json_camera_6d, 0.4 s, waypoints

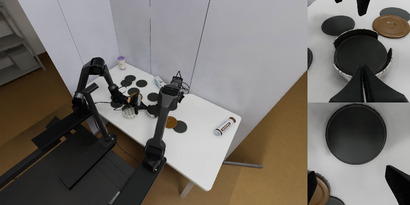R 149 16 1111, 1 68 73, 77 -47 43, 99. L -54 39 1100, 87 35 36, -2 74 -67, 0. Camera 890, 0 -67 -74
{"right": {"position": [0.149, 0.016, 1.111], "rotation": [-0.633, -0.563, 0.531, 0.774, -0.465, 0.429], "gripper": 0.099}, "left": {"position": [-0.054, 0.039, 1.100], "rotation": [0.499, -0.577, -0.646, -0.019, 0.738, -0.674], "gripper": 0.000}}

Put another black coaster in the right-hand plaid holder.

{"right": {"position": [0.158, 0.014, 1.116], "rotation": [-0.633, -0.565, 0.529, 0.774, -0.465, 0.429], "gripper": 0.100}, "left": {"position": [-0.054, 0.039, 1.100], "rotation": [0.499, -0.577, -0.646, -0.020, 0.738, -0.674], "gripper": 0.000}}
